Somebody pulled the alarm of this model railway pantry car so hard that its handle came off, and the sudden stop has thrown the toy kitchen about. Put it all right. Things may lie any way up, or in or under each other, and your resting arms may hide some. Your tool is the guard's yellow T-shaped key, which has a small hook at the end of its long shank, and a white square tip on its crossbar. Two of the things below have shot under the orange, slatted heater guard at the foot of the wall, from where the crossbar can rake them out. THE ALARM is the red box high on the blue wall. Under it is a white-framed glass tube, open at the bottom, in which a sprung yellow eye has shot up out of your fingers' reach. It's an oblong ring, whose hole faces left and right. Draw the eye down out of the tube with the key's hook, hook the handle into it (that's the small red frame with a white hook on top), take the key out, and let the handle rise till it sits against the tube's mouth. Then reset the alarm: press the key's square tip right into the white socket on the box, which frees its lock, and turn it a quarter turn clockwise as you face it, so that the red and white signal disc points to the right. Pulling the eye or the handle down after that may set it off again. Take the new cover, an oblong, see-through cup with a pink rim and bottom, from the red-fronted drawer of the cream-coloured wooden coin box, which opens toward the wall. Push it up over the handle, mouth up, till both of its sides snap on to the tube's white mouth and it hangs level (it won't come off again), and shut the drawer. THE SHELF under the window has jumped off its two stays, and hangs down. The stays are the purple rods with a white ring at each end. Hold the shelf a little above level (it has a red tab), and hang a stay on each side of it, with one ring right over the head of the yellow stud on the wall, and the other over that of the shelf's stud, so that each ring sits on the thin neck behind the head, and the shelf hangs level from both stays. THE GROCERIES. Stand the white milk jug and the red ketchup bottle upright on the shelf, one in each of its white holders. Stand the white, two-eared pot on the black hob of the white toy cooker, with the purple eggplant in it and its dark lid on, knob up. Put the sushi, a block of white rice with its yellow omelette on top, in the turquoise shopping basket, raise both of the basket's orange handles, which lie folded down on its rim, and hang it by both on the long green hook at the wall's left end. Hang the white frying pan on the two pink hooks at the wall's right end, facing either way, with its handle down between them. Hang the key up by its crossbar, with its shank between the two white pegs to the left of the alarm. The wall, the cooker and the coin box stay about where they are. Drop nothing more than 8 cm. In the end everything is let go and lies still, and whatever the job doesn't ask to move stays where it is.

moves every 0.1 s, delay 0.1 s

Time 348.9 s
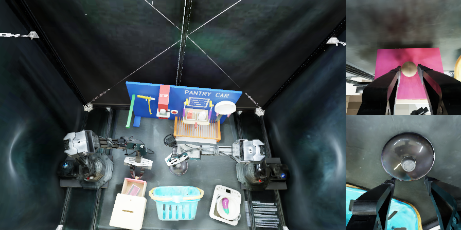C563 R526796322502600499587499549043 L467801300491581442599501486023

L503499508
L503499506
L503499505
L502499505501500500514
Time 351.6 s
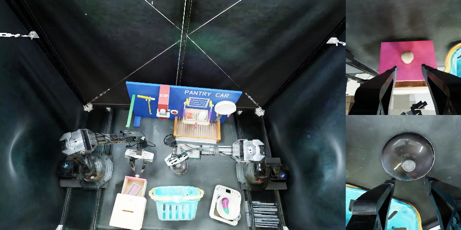C563 R526796322502600499587499549043 L468793308491581443599500485035

hold
hold
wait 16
R501511498
R502520497
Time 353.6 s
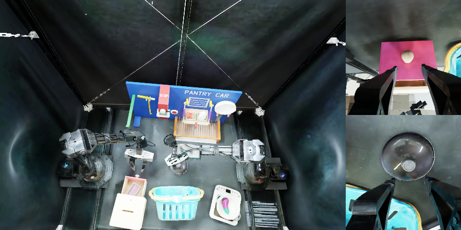C563 R525796322501600499587499549043 L468793308491582443599500486035

R504525496
R505521496
R504518496
R504517496
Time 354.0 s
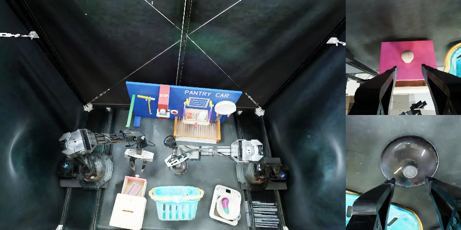C563 R525802322501600499587500548043 L468793308491582443599500486035

R504516496
R503515496
R503514496
R504512495
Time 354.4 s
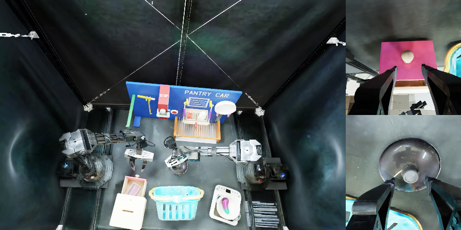C563 R525805322501600499587500548043 L468793308491582443599500486035

R504511495
R504512495
R504510495
R504508495
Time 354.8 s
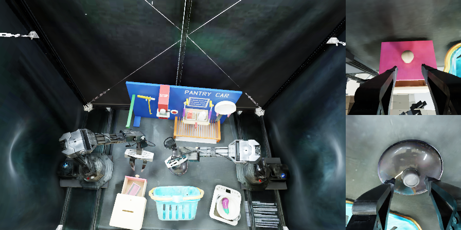C563 R525808322501600499587500548043 L468793308491582443599500486035

R504506495
R504505495
R504505495
R503504497500500499460
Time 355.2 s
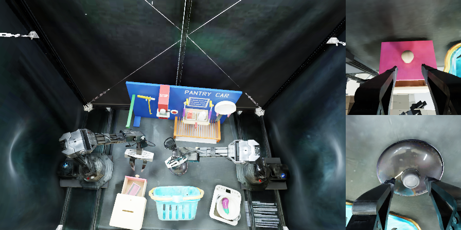C563 R526808321501600499587499549043 L468793308491582443599500486035

R502503499501500499460
R501502499500500499472
R501501500500500500476
R501501500500500499476
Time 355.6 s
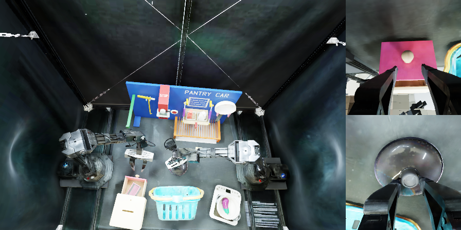C563 R526809321502600500587499548025 L468793308491582443599500486035

R501501500500500500476
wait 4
R506478497500501500490 L498484492503504499495
R511456495500502500490 L495468484506508498495
R519452489500504501490 L494465479507511497491
R525458485500505502490 L493472479507512498493
R529468483500506502490 L493477481506510498500
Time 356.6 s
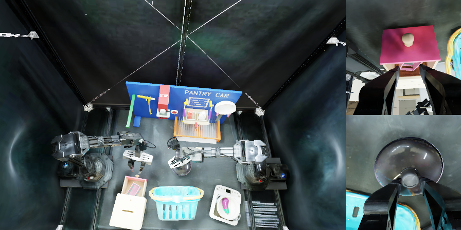C563 R533798318504600499590497544025 L467782302488586450597499476025

R521477488500504502490 L495485487504507498500
R522478487500504502490 L495492487505507498494
R526477486500505502490 L495498486506508499494
R530474483500506502490 L495499483506510498500
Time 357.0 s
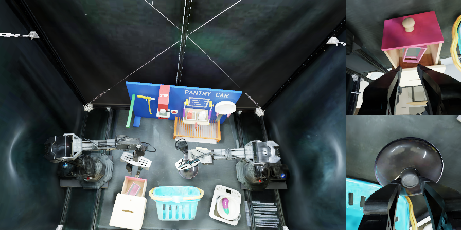C563 R542792313504600499592497539025 L465778298486589457595499468020

R522480487501504502490 L496500487504508498500
R522481486501504502490 L497506487505507498500
R526481485500506501490 L496513486506507498500
R531478483500506501490 L493517482507509499500
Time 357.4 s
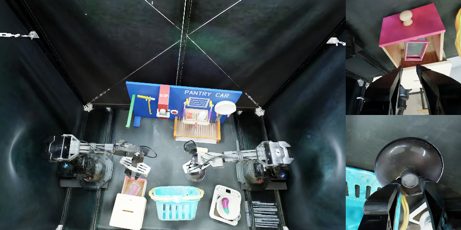C563 R551786308503600500595497532025 L464779293486592464591498459019

R523483487500504501490 L492514487505508500500
R523484486500505501490 L494510494503504501500
R526484484500506501490 L496507499
R531481479500507501490 L496505500
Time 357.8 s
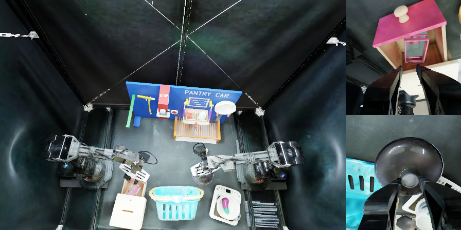C563 R559781303503600500596497527025 L463782290485594469589499454019

R522486484500505501490 L496505500
R523488484500505501490 L496505500
R526488481500507501490 L497504499
R530485476500508501490 L498503499
